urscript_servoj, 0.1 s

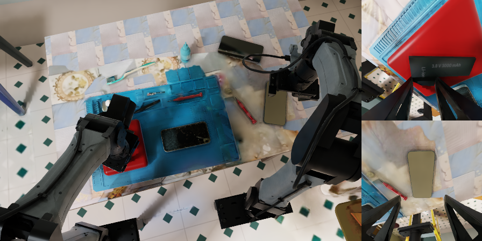R joints -30 104 78 -65 0 -8, 286 -383 83, -1 1 -100, -37 -93 0, 86. L joints -27 88 52 -56 0 -80, 212 113 52, -3 2 -100, 80 -60 -4, 44. Camera 48 -16 798, 30 -6 -95, -21 -98 0
servoj([-0.5210, 1.8219, 1.3689, -1.1314, 0.0023, -0.1400]) # right
rq_move(32) # right
servoj([-0.4746, 1.5340, 0.9154, -0.9850, -0.0062, -1.3988]) # left
rq_move(141) # left

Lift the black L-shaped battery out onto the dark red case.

rq_move(31) # right
servoj([-0.4591, 1.5265, 0.9091, -0.9615, 0.0032, -1.4003]) # left
rq_move(168) # left
